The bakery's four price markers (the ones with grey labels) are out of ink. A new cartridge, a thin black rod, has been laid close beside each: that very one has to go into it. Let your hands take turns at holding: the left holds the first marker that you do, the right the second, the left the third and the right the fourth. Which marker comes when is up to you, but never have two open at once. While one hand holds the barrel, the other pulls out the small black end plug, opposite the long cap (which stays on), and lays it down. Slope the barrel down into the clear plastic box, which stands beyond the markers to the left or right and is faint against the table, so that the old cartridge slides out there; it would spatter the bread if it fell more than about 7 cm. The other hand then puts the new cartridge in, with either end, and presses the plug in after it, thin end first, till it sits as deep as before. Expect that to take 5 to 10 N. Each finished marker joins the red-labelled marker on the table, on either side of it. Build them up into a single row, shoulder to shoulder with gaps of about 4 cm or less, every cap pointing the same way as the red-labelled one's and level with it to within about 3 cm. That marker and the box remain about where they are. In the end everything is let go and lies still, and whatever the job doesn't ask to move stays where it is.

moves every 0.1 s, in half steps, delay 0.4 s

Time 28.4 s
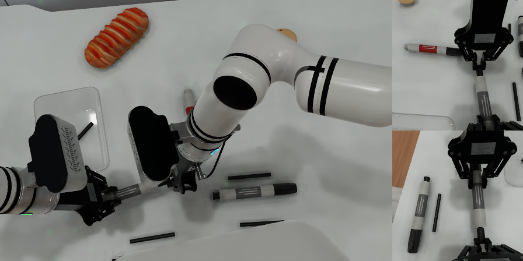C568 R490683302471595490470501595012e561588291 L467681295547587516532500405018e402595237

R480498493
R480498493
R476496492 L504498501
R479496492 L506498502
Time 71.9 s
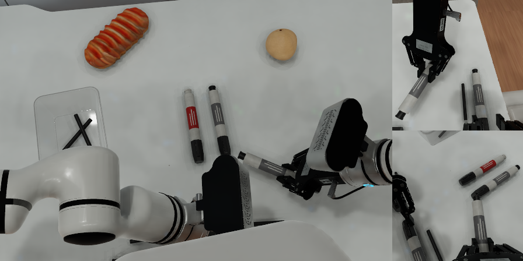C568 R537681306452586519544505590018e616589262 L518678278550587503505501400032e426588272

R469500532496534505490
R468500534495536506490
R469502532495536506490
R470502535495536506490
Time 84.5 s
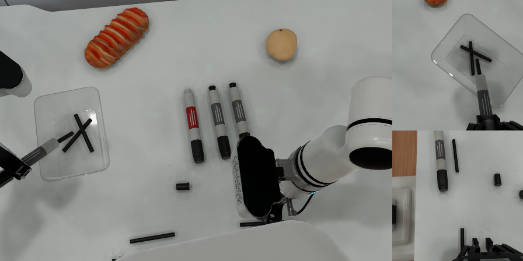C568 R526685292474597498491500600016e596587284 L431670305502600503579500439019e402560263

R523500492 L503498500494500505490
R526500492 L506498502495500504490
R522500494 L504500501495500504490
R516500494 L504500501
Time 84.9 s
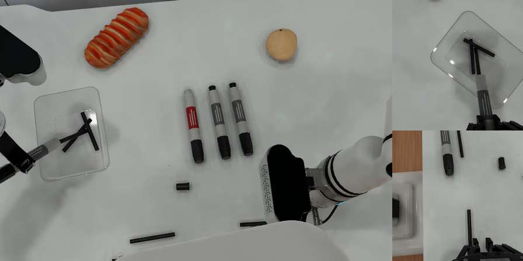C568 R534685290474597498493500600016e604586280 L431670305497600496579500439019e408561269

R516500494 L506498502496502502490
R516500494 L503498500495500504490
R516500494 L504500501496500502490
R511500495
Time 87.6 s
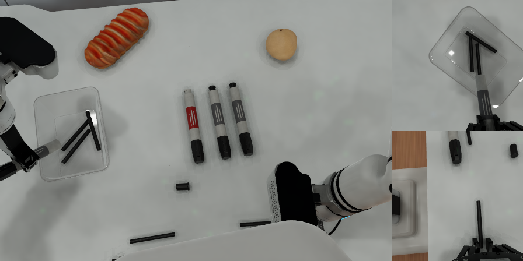C568 R537691286474597498493500600016e605590275 L432669306492599489579500439019e413562274

R500506500
R500500500
hold
R500498500
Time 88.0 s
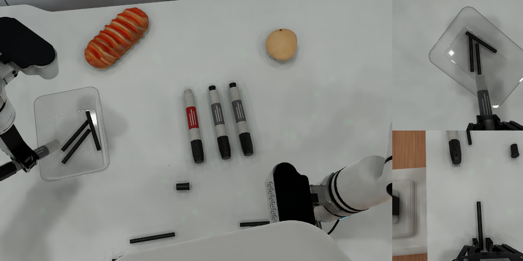C568 R536692286474597498493500600015e605591275 L432669306492599489579500439019e413562274

hold
hold
R500502503500500500493
R502504504500502500493
R503504502500502500488 L498494496504500498490
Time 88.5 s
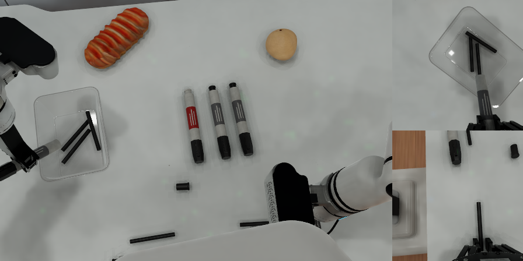C568 R536692286474597498493500600015e605591275 L432669306492599489579500439019e413562274

R500502500500500500493 L493488493510500493490
R500502500500500500495 L488488489511500491490
R500502500500500500495 L488488489511500491490
R502500501500500500495 L506490485517506483490
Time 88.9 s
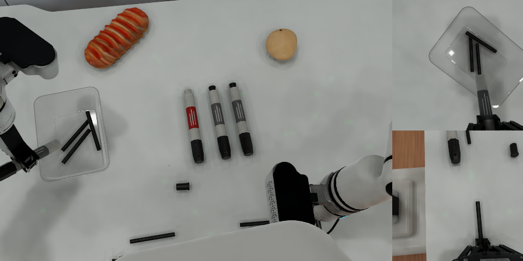C568 R536693287474597498493500600006e605591275 L432669305492599490579500439019e412562273

L517494480522514479490
R491474509 L541508478518522478490
R480448518 L561520484515526479490
R480458518 L540514492509516487490
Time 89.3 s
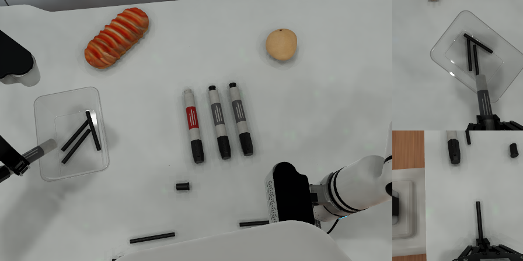C568 R536693287474597498493500600006e605590276 L431666304500600499579500438019e404558266

R470476521502492501495 L534512490507514490490
R453478528500488500495 L544514494509520487490
R442476532502490501495 L546516491508520486490
R442486530500488500495 L543516492509518487490
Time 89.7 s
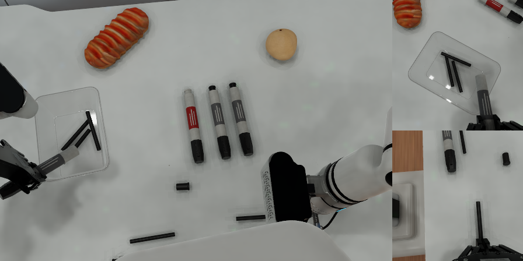C568 R534687289474596498494500600006e603588278 L439668300515598510568497427019e397559256

R439492533500484500495 L549518491511520485490
R438490532500488503495 L544516490508518486490
R441492527499488502495 L540520492508516486490
R444494526500488500495 L538522495508514489490
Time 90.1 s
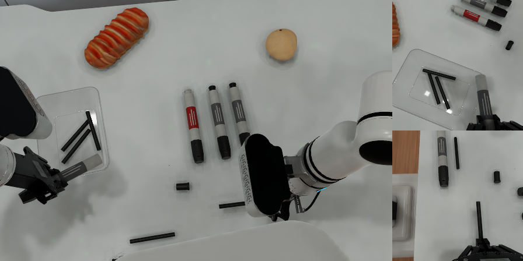C568 R526683294475597497487500599006e596587285 L448671299525596513557497418019e396563254

R448492524500490500495 L533522492505512489490
R459494515499490502495 L525518496506512492490
R466496513499494502495 L518518498505506494490
R474496508500496500495 L518516498504506495490
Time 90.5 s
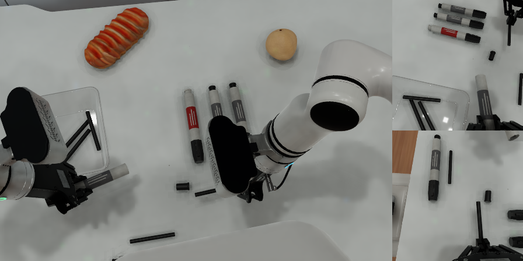C568 R515683301475597495477500597006e585586290 L457674297536592515544497410019e395569251

R478496506 L512516497502504497490
R481496506499496502495 L508512499502504497490
R484496506 L507512497502504497490
R484496506500498500495 L508512499502504497490
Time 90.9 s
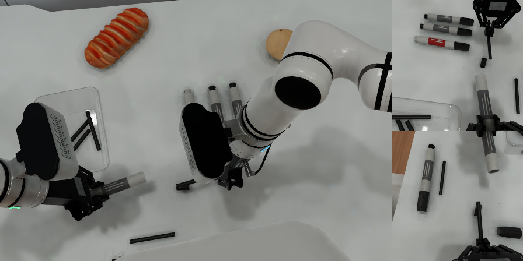C568 R508682305475597493472500596006e576586292 L463678296543589516537499407018e396574250

R484496506 L510512500502504497490
R484496506499496502495 L507510500
R490496500 L503506500
R494498498 L499502502
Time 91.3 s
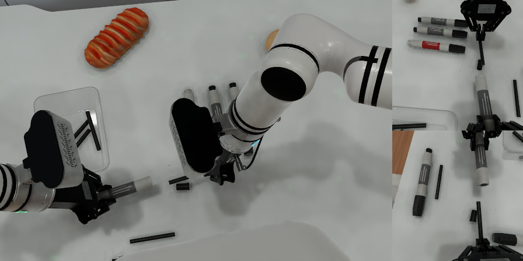C568 R505682306475597493470500595006e572586293 L465681295545588516533500406018e397578249

R497498498
R497496498 Le500508493
R497496500 Le500508493
R497496500
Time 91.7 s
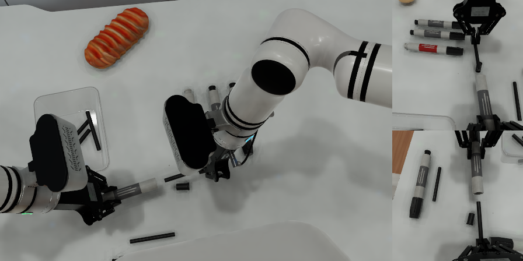C568 R503682307475597492468500595006e570586293 L467682295547587516532500405019e398580249

hold
hold
hold
hold
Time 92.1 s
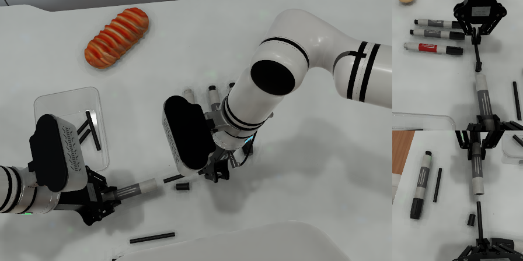C568 R503681307475597492468500595006e570586293 L467682295547587516532500405019e398580248

hold
R490502497
R478504496
R470504491
R468502489
R459502485
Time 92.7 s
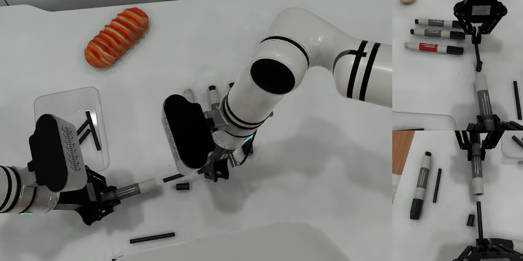C568 R503681307475597492468500595006e569586293 L467682295547587516532500405019e398581248

R450502484
R445500480
R445500480
R465502487500498500514
